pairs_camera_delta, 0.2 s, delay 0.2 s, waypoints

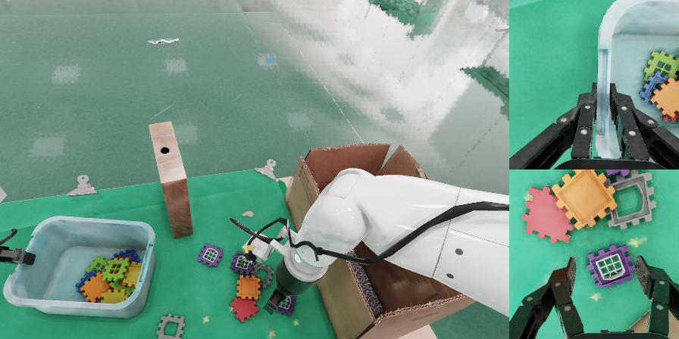R 53 287 694, -14 59 80, 61 -59 53, 64. L -468 183 621, -2 37 93, 100 4 0, 13. Camera 745, 10 -63 -77

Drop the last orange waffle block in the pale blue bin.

R: position x=-15 y=-16 z=-11 rotation rx=-1.4 ry=+9.4 rz=+13.3 grip=+1 | L: position x=-1 y=+1 z=+0 rotation rx=-0.3 ry=-0.1 rz=-0.1 grip=-10
